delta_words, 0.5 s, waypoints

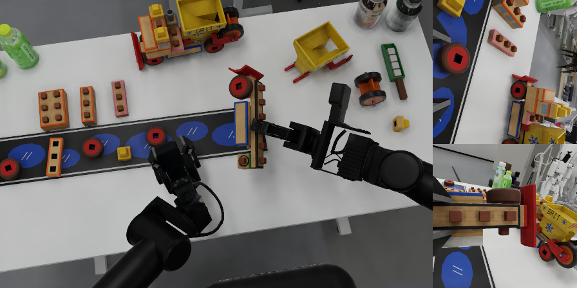R 96 954 348, -82 40 42, 50 85 15, 31. L -112 1053 334, -31 50 80, 91 -7 40, 65. Camera 1113, 0 95 31, 100 0 0

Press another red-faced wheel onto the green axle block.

R left 5 up 3 away 10 cw 1 tipleft 1 close 31 L left 16 down 14 away 5 tipnear 1 ccw 2 tipleft 3 open 1
